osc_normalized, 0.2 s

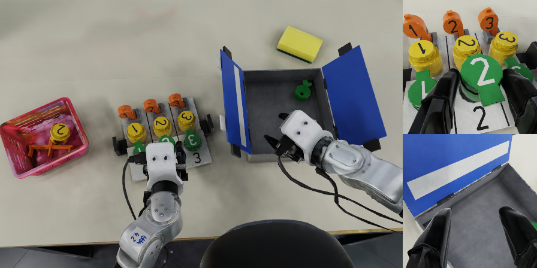R 342 -106 106, 67 53 -52, 72 -62 30, 47. L 325 114 72, 92 2 -40, 2 -100 1, 36. Camera 76 54 682, 41 -2 -91, -4 -100 0

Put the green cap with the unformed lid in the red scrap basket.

[0.082, -0.069, -0.049, 0.061, 0.018, -0.224, -0.16, 0.038, 0.010, -0.078, -0.015, 0.048, 0.092, 1.00]
